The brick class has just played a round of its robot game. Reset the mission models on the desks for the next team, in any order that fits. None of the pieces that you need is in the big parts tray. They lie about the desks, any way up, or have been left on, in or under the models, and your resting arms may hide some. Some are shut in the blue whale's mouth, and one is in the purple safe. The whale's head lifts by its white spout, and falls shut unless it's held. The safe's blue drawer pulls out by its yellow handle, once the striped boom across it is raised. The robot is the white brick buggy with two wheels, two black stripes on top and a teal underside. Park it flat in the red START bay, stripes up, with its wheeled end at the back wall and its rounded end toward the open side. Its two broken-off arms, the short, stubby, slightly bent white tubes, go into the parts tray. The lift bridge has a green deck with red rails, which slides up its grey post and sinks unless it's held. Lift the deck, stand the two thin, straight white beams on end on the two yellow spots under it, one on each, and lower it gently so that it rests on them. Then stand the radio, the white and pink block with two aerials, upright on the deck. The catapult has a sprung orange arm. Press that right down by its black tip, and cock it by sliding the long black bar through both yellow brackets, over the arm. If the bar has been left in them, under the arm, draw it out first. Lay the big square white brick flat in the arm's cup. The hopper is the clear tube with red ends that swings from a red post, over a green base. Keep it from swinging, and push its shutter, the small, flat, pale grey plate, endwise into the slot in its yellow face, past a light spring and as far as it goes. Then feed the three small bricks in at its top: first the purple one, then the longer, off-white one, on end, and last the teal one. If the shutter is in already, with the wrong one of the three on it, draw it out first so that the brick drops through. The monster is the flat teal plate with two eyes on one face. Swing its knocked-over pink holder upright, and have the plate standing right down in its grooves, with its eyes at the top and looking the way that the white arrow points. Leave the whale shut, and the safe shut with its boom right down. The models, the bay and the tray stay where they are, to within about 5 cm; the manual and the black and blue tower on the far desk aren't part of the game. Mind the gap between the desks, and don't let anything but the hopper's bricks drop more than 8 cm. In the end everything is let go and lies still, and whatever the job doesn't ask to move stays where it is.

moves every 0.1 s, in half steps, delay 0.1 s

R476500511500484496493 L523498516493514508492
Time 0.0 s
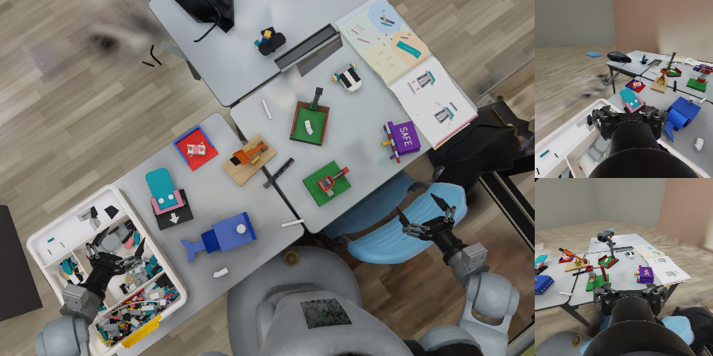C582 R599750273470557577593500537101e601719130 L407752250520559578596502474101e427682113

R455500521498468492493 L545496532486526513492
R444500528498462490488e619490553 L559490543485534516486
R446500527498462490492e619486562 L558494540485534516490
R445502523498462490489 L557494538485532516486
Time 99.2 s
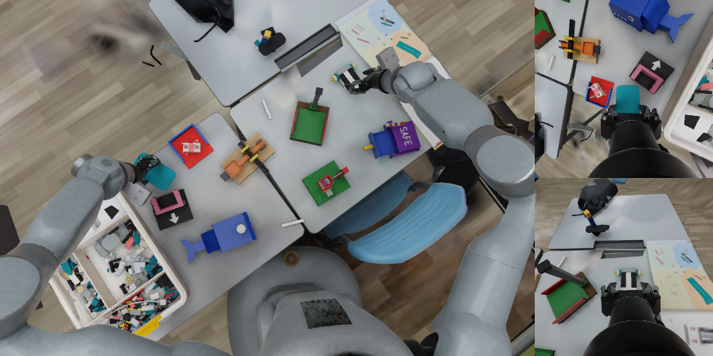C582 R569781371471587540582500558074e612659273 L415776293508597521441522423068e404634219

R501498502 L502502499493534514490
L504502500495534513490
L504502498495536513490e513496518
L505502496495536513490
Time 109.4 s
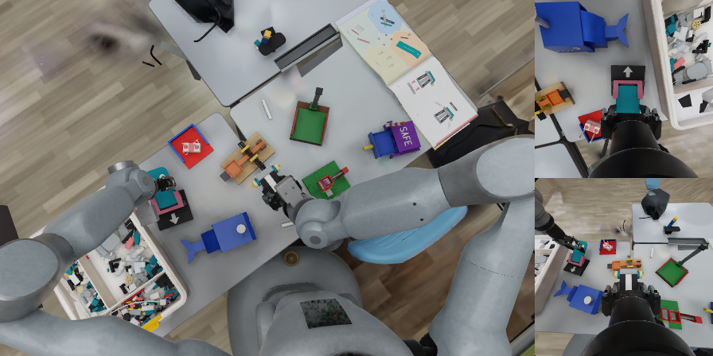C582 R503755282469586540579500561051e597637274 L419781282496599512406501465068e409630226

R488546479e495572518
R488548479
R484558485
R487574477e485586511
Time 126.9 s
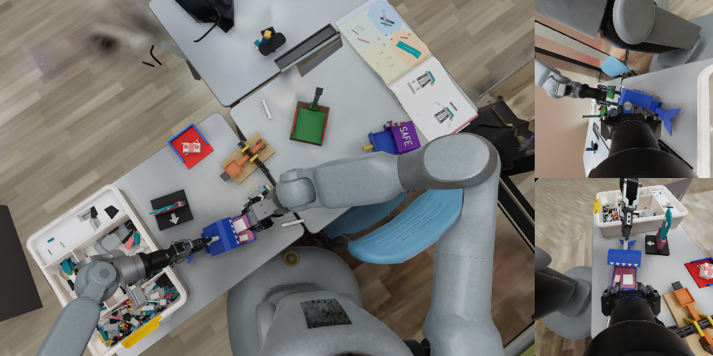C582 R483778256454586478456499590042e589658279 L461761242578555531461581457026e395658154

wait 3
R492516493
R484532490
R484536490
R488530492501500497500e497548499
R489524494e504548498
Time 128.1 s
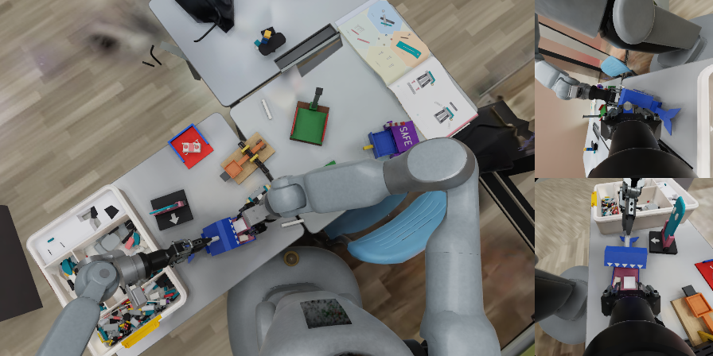C582 R479787253455587478456500590042e586669280 L461761242578555531461581457026e395658154

R498500501500500500460
R498500501500500500468
R498500501500500500468
R498500501500500500468
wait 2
R513460509500502500490
R527418521500506500490
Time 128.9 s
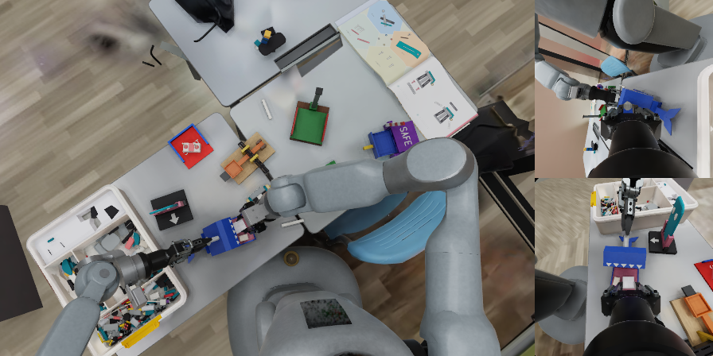C582 R480786253456587478456500590033e587668279 L461761242578555531461581457026e395658154

R517430541501520502490e563474493
R502466543501532502490e547506492
R493490538498536501490
R489494538498534501490
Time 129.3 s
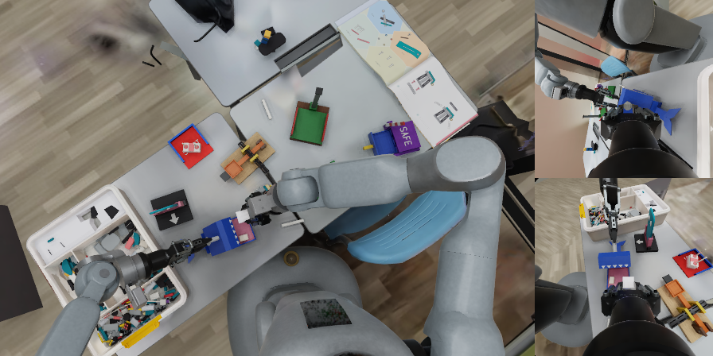C582 R482775262452587486473500596033e595665278 L461761242578555531461581457026e395658154

R488498541498536501490
R491500542498538501490e502504499
R490500540499536503490e494494501
R493500543502534499490
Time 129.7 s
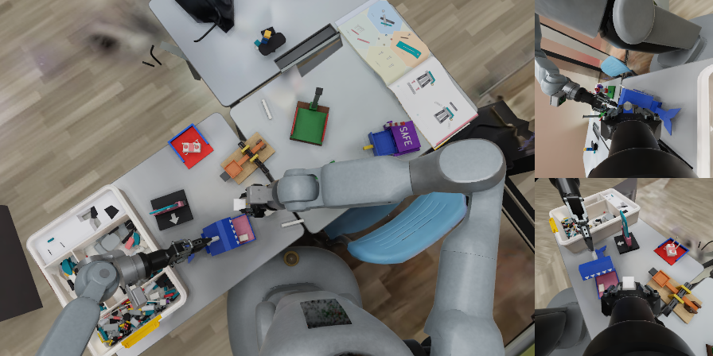C582 R480775270449586499500502600033e598668278 L461761242578555531461581457026e395658154

R492500541499536498490
R487498539498536501490
R486498542499536503490e480498505
R488500541498536501490e474492505
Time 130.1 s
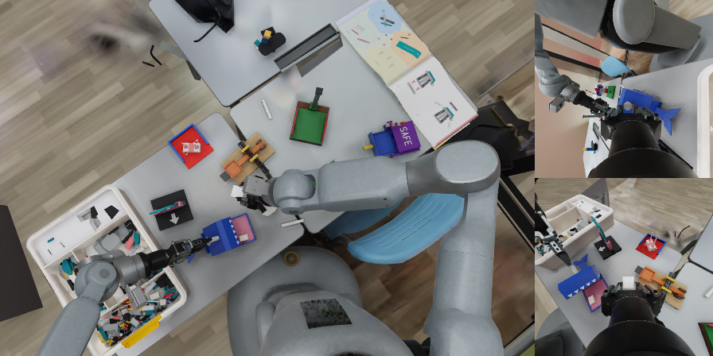C582 R478775279451586512527503596033e596672278 L461761242578555531461581457026e395658154

R493500547501534497490
R489498547500536500490
R487498539501534502490
R491498533500528500490
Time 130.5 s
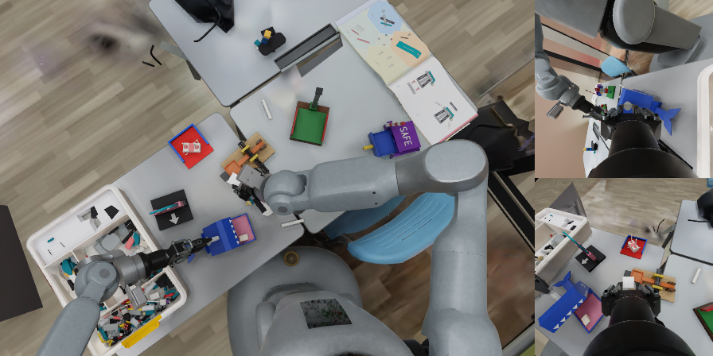C582 R476775289456587524552503585033e592673278 L461761242578555531461581457026e395658154

R493500523498522501490
R494498516501512502490
R497500512500508500490
R496500515500512500490
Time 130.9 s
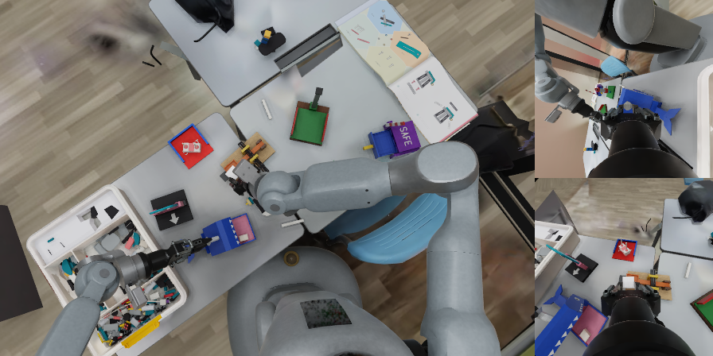C582 R475775293459586529563503578033e590676278 L461761242578555531461581457026e395658154

R496498515500512500490
R497500508500510500490
R497500512500510500490
R496500511500508500490
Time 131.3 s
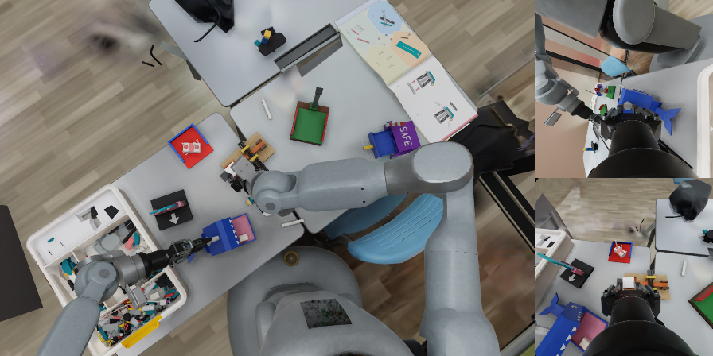C582 R474774296462587532569503572033e588677278 L461761242578555531461581457026e395658154

R497498512500508500490
R498500505500506500490e500520496
Re505520496
hold
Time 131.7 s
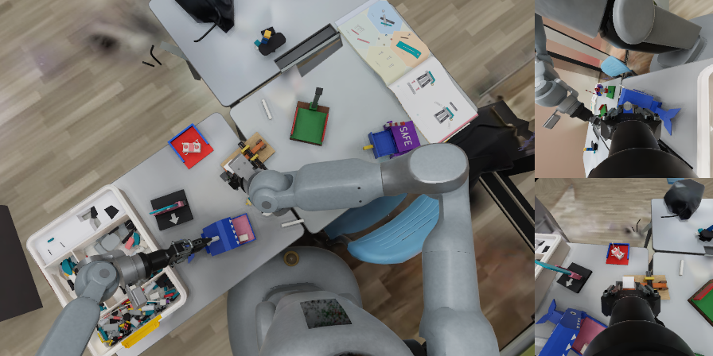C582 R474774298463586534572503569033e587679278 L461761242578555531461581457026e395658154

R502500504
R502500504
hold
hold
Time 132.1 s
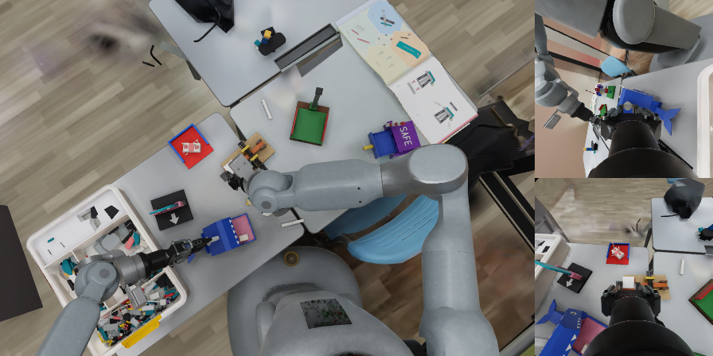C582 R473775297463587534572503569033e587680278 L461761242578555531461581457026e395658154

hold
R503508501
R505516502
R504518500
R504516500
R502514499e502520495
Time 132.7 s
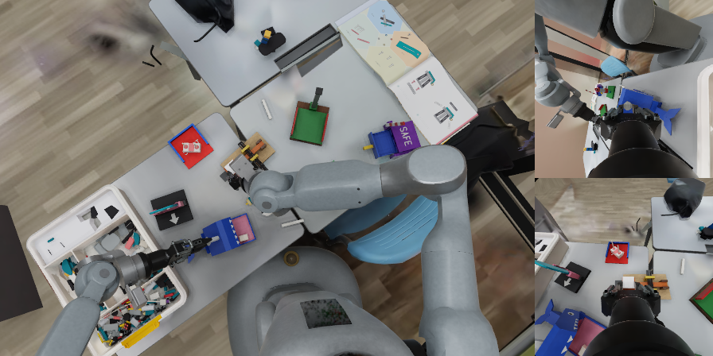C582 R474777298463586534572503569033e587682277 L461761242578555531461581457026e395658154

R502514499e502522495
R502512499
R501510502
R500508500
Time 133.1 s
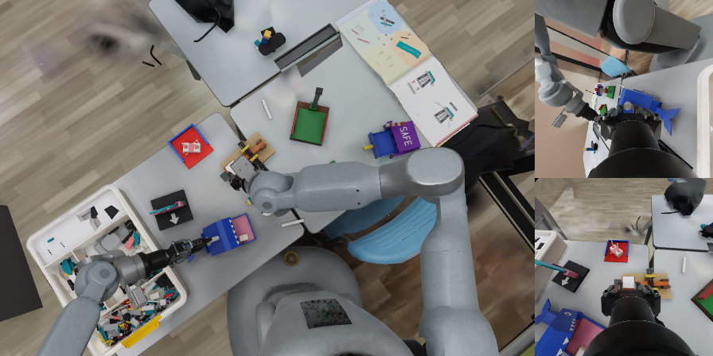C582 R474779298464587534572503569033e587684277 L461761242578555531461581457026e395658154

R499506498
R501504497
hold
hold
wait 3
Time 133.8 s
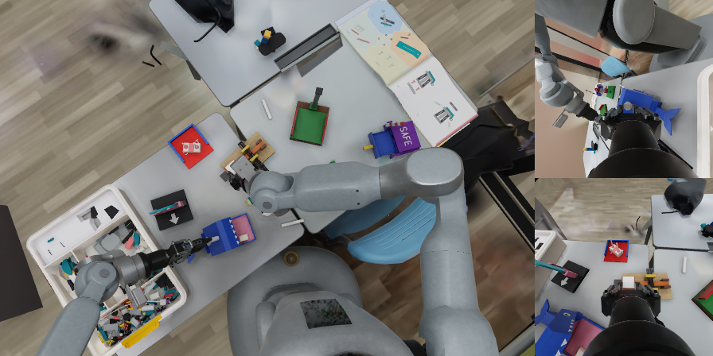C582 R474780298463586535572503569033e587685277 L461761242578555531461581457026e395658154

hold
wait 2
R500500500500502500515
R500500500500502500515
R500500500500500500512
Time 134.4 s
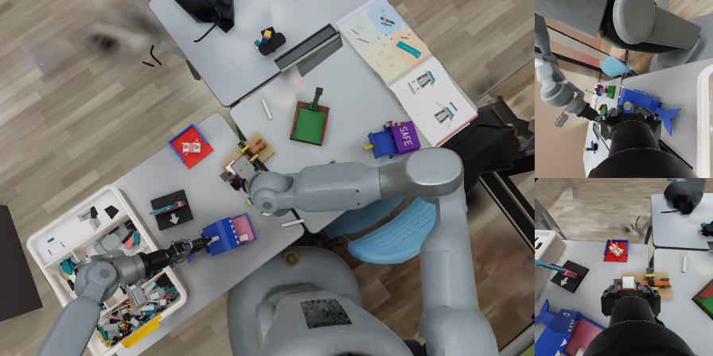C582 R474780298464586535573503569034e587685277 L461761242578555531461581457026e395658154

hold
hold
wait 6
R507462490500498500500
R515426480501496502500
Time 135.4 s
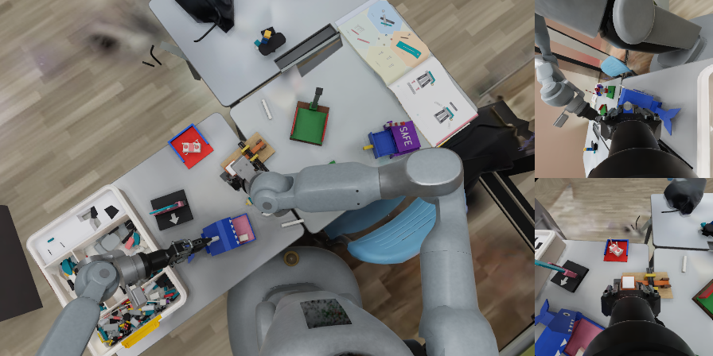C582 R475779297464587534573503569046e589684276 L461761242578555531461581457026e395658154

R515438465504482509500
R517478446505468515500
R525508436504466514496e571502483
R524514436504466514500
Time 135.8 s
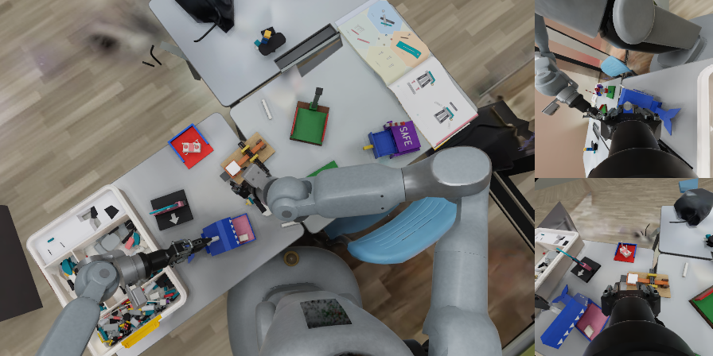C582 R477770289452582530560506579046e599680276 L461761242578555531461581457026e395658154

R520518434504466514494
R524518438503468512500
R522518437503466512495
R522516442504466514500
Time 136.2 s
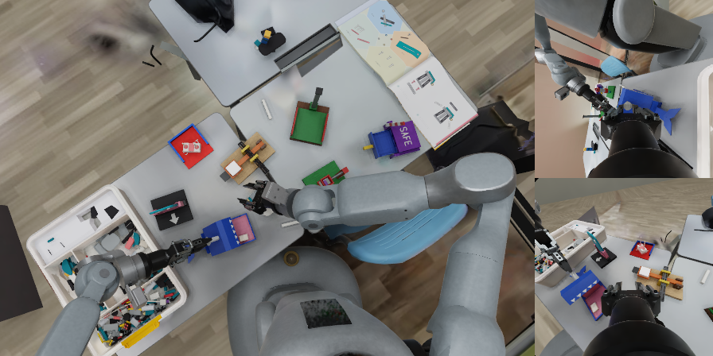C582 R481773277437575519537508593040e610680272 L461761242578555531461581457026e395658154

R522516443504466514495
R523516445504468514500e537508481
R524516447504468514495e533512481
R522520443504468514500
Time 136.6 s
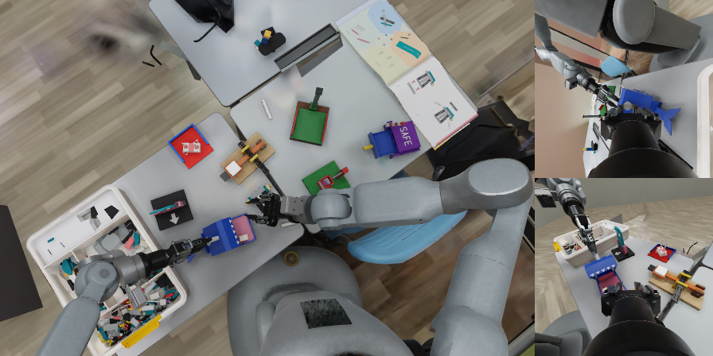C582 R484775264426567503510506599035e618680269 L461761242578555531461581457026e395658154

R520518451505472511500
R518516459502476510500
R514512469502480508500
R511510486502490504500
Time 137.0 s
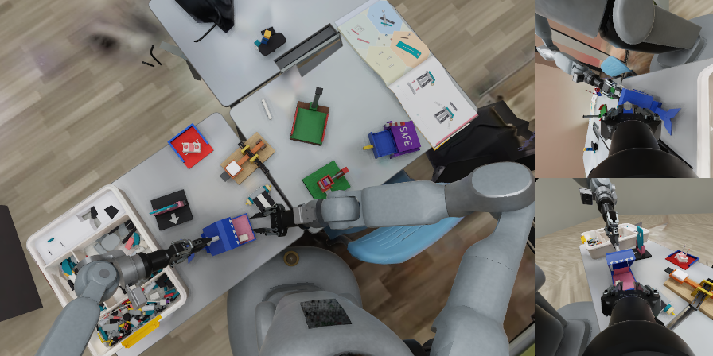C582 R488778254421560489489503599032e621681267 L461761242578555531461581457026e395658154

R508506488502492504495e508510494
R508506483502490504495
R507506486502492504500
R504504489502492504500
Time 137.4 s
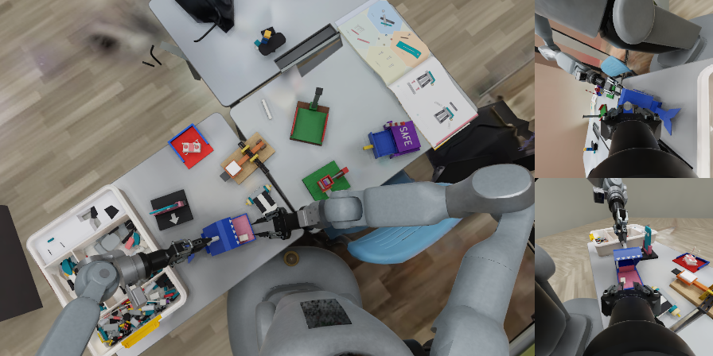C582 R489779251421559484482502598029e622682266 L461761242578555531461581457026e395658154

R506506489499494503500
R505504491501494502500
R504504489501494502500
R504504489501494502500
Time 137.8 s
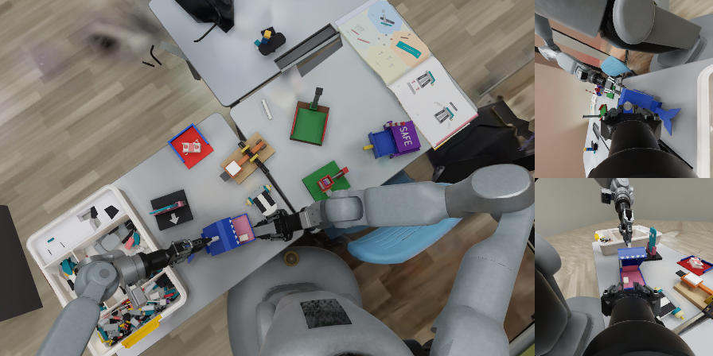C582 R490779248420557480476500597028e622682266 L461761242578555531461581457026e395658154

R503504492501496502500
R502504495
hold
hold
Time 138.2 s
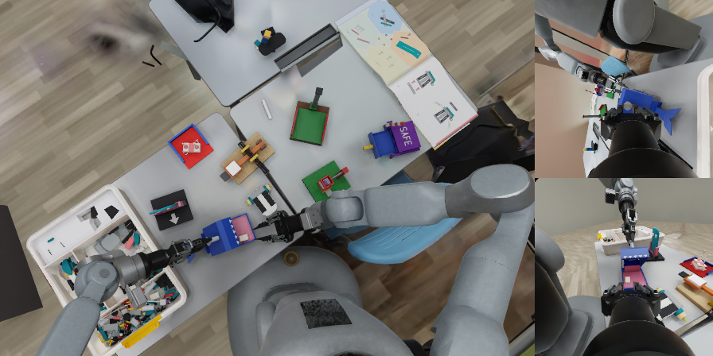C582 R490780247420556479474500597028e622682266 L461761242578555531461581457026e395658154

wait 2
R482514495498498501500
R465526490498496501500
R463526491
R472522497
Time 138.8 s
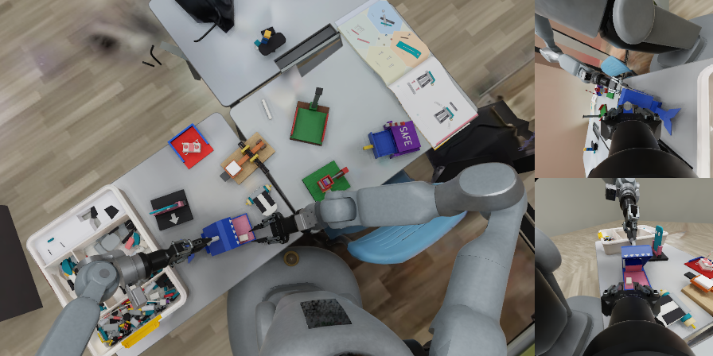C582 R487783245420556477472500596028e618685268 L461761242578555531461581457026e395658154

R482514504
R486506508
R491504509
R494504505
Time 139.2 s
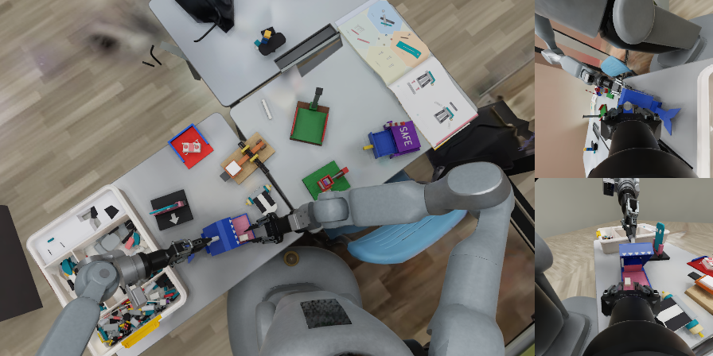C582 R483786246420556477472500596028e613688269 L461761242578555531461581457026e395658154

R496502502
Re505508496
R498498501501500502472e505508496
R499498503501500502472
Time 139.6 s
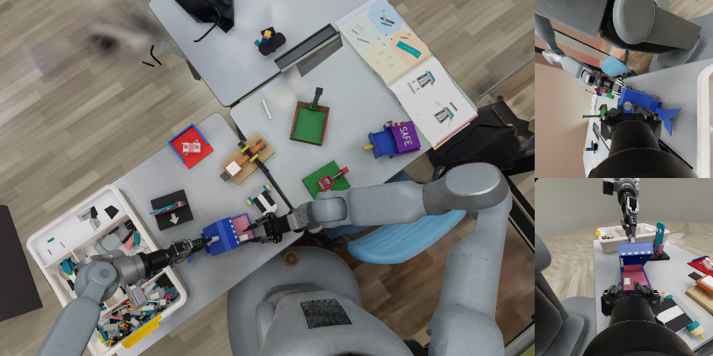C582 R483787245420556477472500596022e613689268 L461761242578555531461581457026e395658154

R499500503500500500483
R499500503500500500485
R499500503500500500485
R500498500500500500485
R500498500
hold
R514476507
R529452511
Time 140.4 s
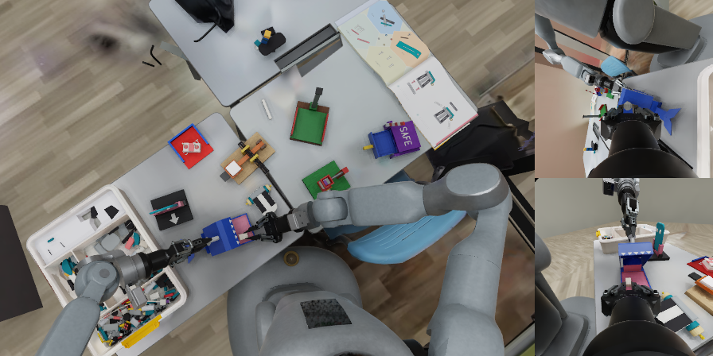C582 R483786246420555476472500596016e614688268 L461761242578555531461581457026e395658154

R544424519507496497490
R551406520514490496490
R544398524522482494490e559426480
R537404523526476490490e544432482
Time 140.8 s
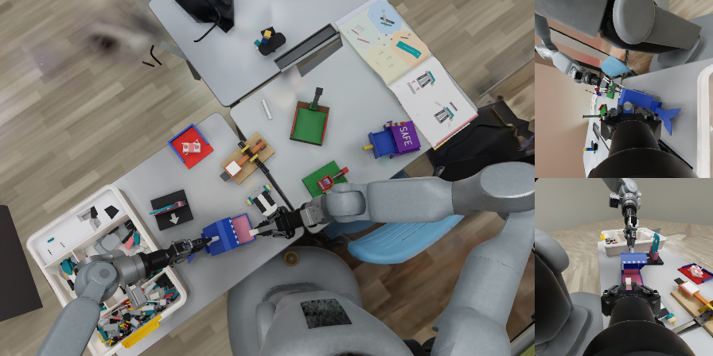C582 R493772249423560476467495594016e624676266 L461761242578555531461581457026e395658154

R524406524530476493490
R525416526530476493490
R529436524529476491490
R529450529531476490490
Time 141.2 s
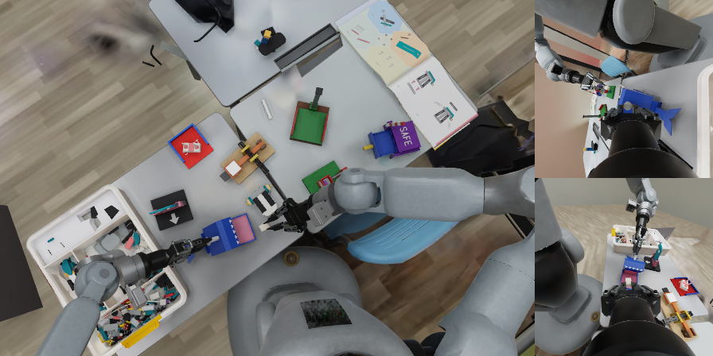C582 R500756254432570476450480584016e630662264 L461761242578555531461581457026e395658154

R531464525530476488490
R531470525530476488490e508466490
R532478523528476489490e508474490
R529480524527476492490
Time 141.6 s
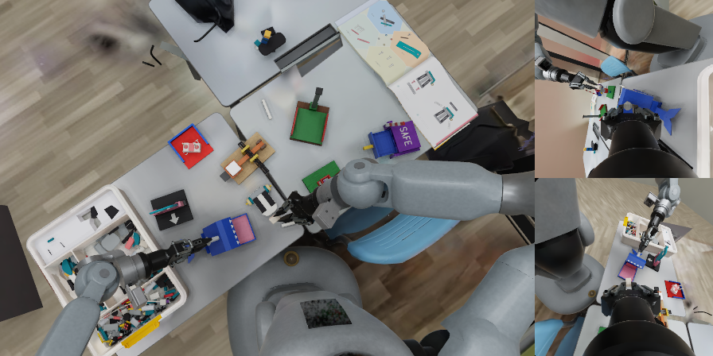C582 R507749259443580481433468567016e630652263 L461761242578555531461581457026e395658154

R529486524529476491490
R532492523530476488490
R531494519528476489490
R531496519528476489490
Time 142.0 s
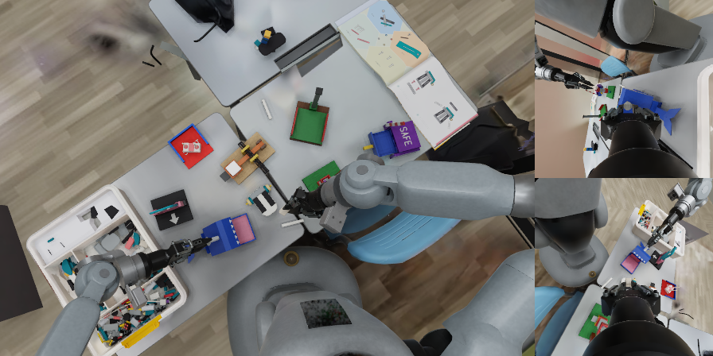C582 R513747264452587490420461547016e631645261 L461761242578555531461581457026e395658154

R533498520528476489490
R531498519528476489490e507488490
R533498520527476487490e507492492
R531496519526476490490
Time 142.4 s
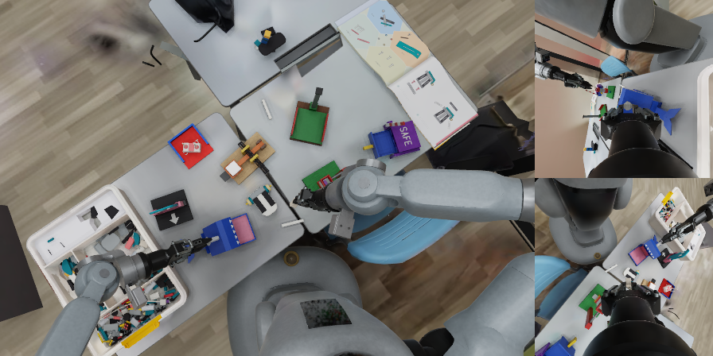C582 R520747269460592501411461523016e631641260 L461761242578555531461581457026e395658154

R530496522528476489490
R533500518528476489490
R533502518528476489490
R534506517525476488490
